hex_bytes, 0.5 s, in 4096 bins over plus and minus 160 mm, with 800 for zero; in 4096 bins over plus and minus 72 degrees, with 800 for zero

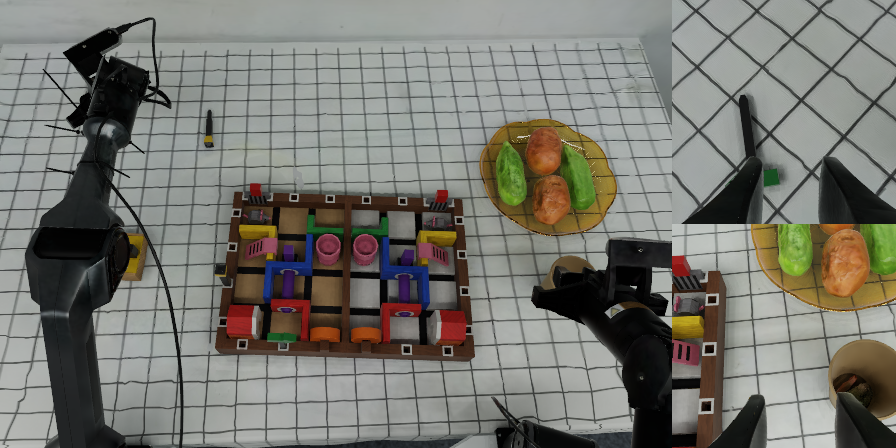R 313 625 219, 5 74 67, 100 -1 -7, 28. L -392 750 569, -48 78 39, 70 8 71, 23. Camera 866, 2 91 42, 100 -2 0

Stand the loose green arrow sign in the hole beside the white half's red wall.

800800800803801800B8F6876D2BCD852847750C96
